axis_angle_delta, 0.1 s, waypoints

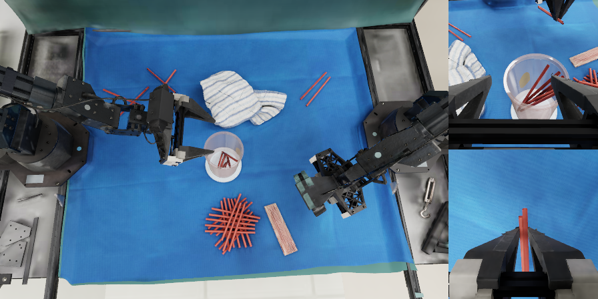R -143 -227 57, -7 12 -99, 92 38 -2, 8. L -28 46 169, -6 -92 -38, -100 8 -3, 67. Camera -271 28 795, 32 -2 -95, -4 -100 1

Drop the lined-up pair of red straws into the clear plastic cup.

right position: 0.7 1.8 2.9; rotation: 0.79 0.52 -0.32 2.9; gripper: 0.0
left position: 1.7 2.0 -0.3; rotation: 0.92 -0.31 0.23 6.3; gripper: 6.7
